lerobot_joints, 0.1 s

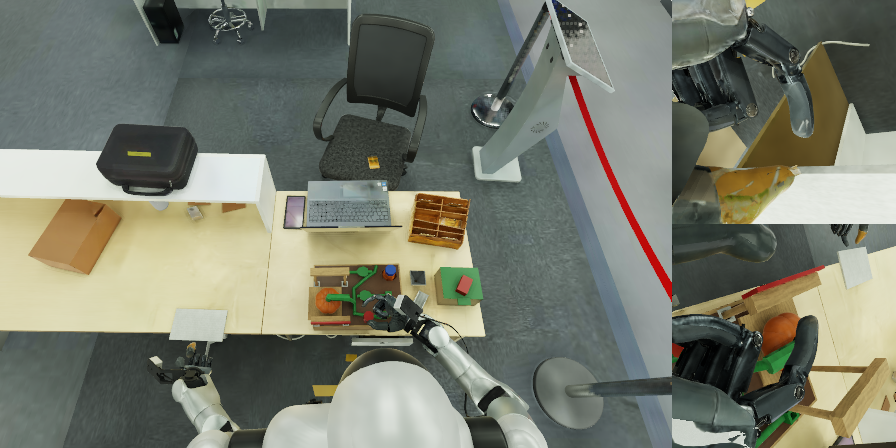R joints -21 -23 40 -95 -23 10 2, 320 -49 236, -22 98 0, 97 22 -2, 41, tips 26 105 128, 18 151 137, 2 107 74, -20 110 78, -39 109 74. L joints -8 5 39 -72 44 25 39, 288 554 5, 98 -4 -18, 18 -4 98, 24, tips 56 -114 114, 57 -144 129, 28 -105 68, 7 -114 72, -12 -119 68. Camera 79 48 1291, 46 -1 -89, -4 -100 -1
{"right_j1.pos": -21.0, "right_j2.pos": -22.9, "right_j3.pos": 40.1, "right_j4.pos": -95.5, "right_j5.pos": -22.7, "right_j6.pos": 10.0, "right_j7.pos": 2.1, "right_grip.pos": 44, "right_thumb_x.pos": 25.6, "right_thumb_y.pos": 104.6, "right_thumb_z.pos": 128.2, "right_index_x.pos": 18.2, "right_index_y.pos": 151.4, "right_index_z.pos": 136.9, "right_middle_x.pos": 2.0, "right_middle_y.pos": 107.0, "right_middle_z.pos": 74.1, "right_ring_x.pos": -19.5, "right_ring_y.pos": 109.9, "right_ring_z.pos": 77.7, "right_little_x.pos": -39.4, "right_little_y.pos": 108.5, "right_little_z.pos": 74.1, "left_j1.pos": -7.5, "left_j2.pos": 4.9, "left_j3.pos": 39.4, "left_j4.pos": -72.0, "left_j5.pos": 44.3, "left_j6.pos": 25.2, "left_j7.pos": 38.9, "left_grip.pos": 25, "left_thumb_x.pos": 55.6, "left_thumb_y.pos": -113.5, "left_thumb_z.pos": 113.7, "left_index_x.pos": 57.2, "left_index_y.pos": -143.9, "left_index_z.pos": 128.6, "left_middle_x.pos": 28.4, "left_middle_y.pos": -105.1, "left_middle_z.pos": 67.7, "left_ring_x.pos": 7.3, "left_ring_y.pos": -114.3, "left_ring_z.pos": 71.9, "left_little_x.pos": -12.5, "left_little_y.pos": -119.5, "left_little_z.pos": 68.1}

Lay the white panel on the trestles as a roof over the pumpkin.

{"right_j1.pos": -21.0, "right_j2.pos": -22.9, "right_j3.pos": 40.1, "right_j4.pos": -95.5, "right_j5.pos": -22.7, "right_j6.pos": 10.0, "right_j7.pos": 2.1, "right_grip.pos": 49, "right_thumb_x.pos": 25.7, "right_thumb_y.pos": 104.8, "right_thumb_z.pos": 128.1, "right_index_x.pos": 18.2, "right_index_y.pos": 150.6, "right_index_z.pos": 136.8, "right_middle_x.pos": 2.0, "right_middle_y.pos": 107.0, "right_middle_z.pos": 74.0, "right_ring_x.pos": -19.5, "right_ring_y.pos": 109.9, "right_ring_z.pos": 77.6, "right_little_x.pos": -39.4, "right_little_y.pos": 108.5, "right_little_z.pos": 74.1, "left_j1.pos": -7.4, "left_j2.pos": 5.1, "left_j3.pos": 39.4, "left_j4.pos": -72.3, "left_j5.pos": 44.1, "left_j6.pos": 25.0, "left_j7.pos": 38.8, "left_grip.pos": 24, "left_thumb_x.pos": 55.6, "left_thumb_y.pos": -113.5, "left_thumb_z.pos": 113.7, "left_index_x.pos": 57.2, "left_index_y.pos": -143.9, "left_index_z.pos": 128.6, "left_middle_x.pos": 28.4, "left_middle_y.pos": -105.1, "left_middle_z.pos": 67.7, "left_ring_x.pos": 7.3, "left_ring_y.pos": -114.3, "left_ring_z.pos": 71.9, "left_little_x.pos": -12.5, "left_little_y.pos": -119.5, "left_little_z.pos": 68.1}
